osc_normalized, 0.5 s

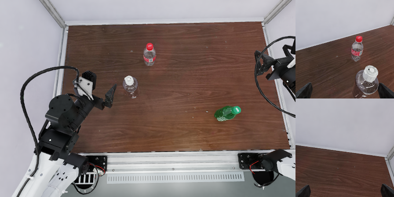R 375 -295 317, 93 15 -34, 17 -98 3, 93. L 309 270 242, 85 -43 -32, -45 -89 0, 93. Camera 105 109 786, 25 0 -97, -2 -100 -1

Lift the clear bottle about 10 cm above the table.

[0.000, 0.000, 0.000, 0.000, 0.000, 0.000, -1.00, -0.095, -0.106, -0.191, -0.022, 0.011, -0.221, -1.00]
